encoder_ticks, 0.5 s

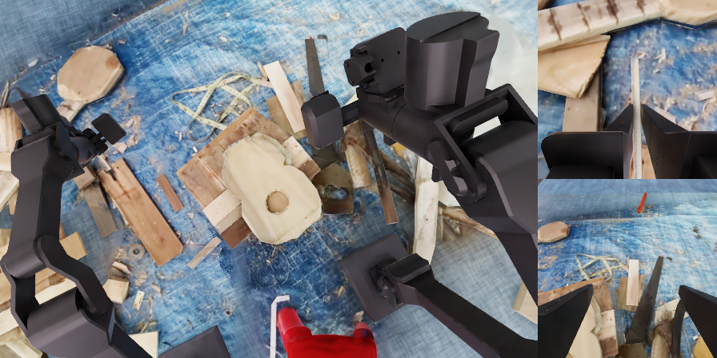R joints -1 69 73 -45 -1 0, 349 -231 326, 76 2 -66, 1 -100 -2, 86. L joints 0 140 113 -37 -7 -13, 572 251 50, 43 11 -90, 25 -97 0, 6. Camera 203 -36 719, 16 -9 -98, -45 -90 0
2041,2839,2883,1538,2031,2049,86,2051,3646,3331,1633,1973,1901,6

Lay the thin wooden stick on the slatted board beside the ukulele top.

2041,2839,2883,1538,2031,2049,86,1930,3339,2963,1685,1954,1860,0
